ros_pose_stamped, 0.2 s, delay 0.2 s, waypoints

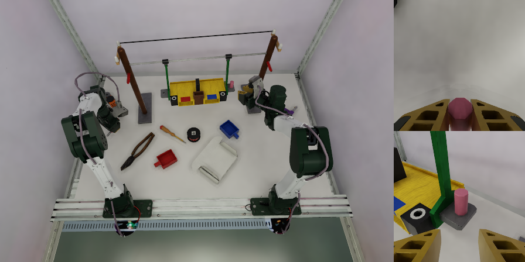R 466 -194 187, 75 62 -22, 64 -77 0, 30. L 368 416 45, 0 0 -100, -61 -79 0, 16. Camera -172 10 950, 50 0 -87, -1 -100 -1
right_pose: {position: {x: 0.4660, y: -0.1937, z: 0.1872}, orientation: {x: -0.734, y: -0.264, z: -0.589, w: 0.211}}
right_gripper: {position: 0.0301}
left_pose: {position: {x: 0.3679, y: 0.4164, z: 0.0449}, orientation: {x: -0.946, y: 0.325, z: -0.001, w: 0.002}}
left_gripper: {position: 0.0162}

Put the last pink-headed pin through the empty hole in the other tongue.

right_pose: {position: {x: 0.4660, y: -0.1937, z: 0.1872}, orientation: {x: -0.733, y: -0.264, z: -0.591, w: 0.211}}
right_gripper: {position: 0.0303}
left_pose: {position: {x: 0.3452, y: 0.3490, z: 0.1199}, orientation: {x: -0.929, y: 0.304, z: -0.201, w: -0.062}}
left_gripper: {position: 0.0000}
